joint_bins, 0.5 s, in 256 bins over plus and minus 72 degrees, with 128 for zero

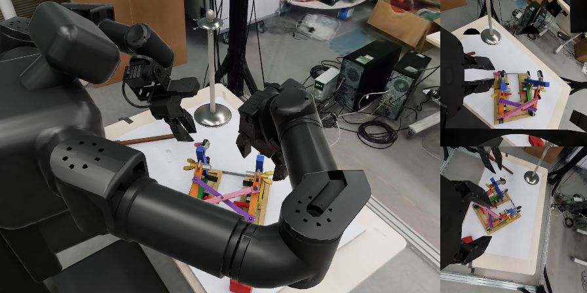R joints -93 -61 91 -118 -159 40 -64, 402 -145 271, 18 20 -96, 23 -96 -15, 89. L joints -69 56 -72 -131 134 66 77, 348 118 208, 40 -8 -91, -71 -66 -25, 26. Camera -52 -630 977, 40 59 -70, 83 -56 0

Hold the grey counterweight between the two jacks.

125 118 126 136 131 143 134 221 121 129 120 127 126 125 123 63
